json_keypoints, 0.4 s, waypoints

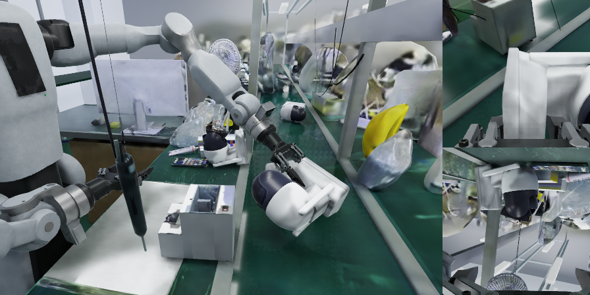R 263 119 186, 29 96 -1, -95 29 -9, 102. L 740 176 156, 67 -53 -53, -69 -71 -17, 43. Camera 610 -473 517, -16 91 -39, 98 18 0
{"right": {"points": [227.9, 4.5, 187.3, 321.2, 101.4, 191.3, 205.2, 137.0, 180.9]}, "left": {"points": [659.9, 238.9, 219.1, 718.3, 153.7, 150.5, 761.5, 198.0, 161.0]}}

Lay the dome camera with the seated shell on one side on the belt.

{"right": {"points": [227.8, 4.6, 187.4, 321.1, 101.5, 191.3, 205.1, 137.1, 180.9]}, "left": {"points": [666.4, 169.9, 132.0, 756.2, 99.9, 92.8, 767.0, 116.8, 92.5]}}
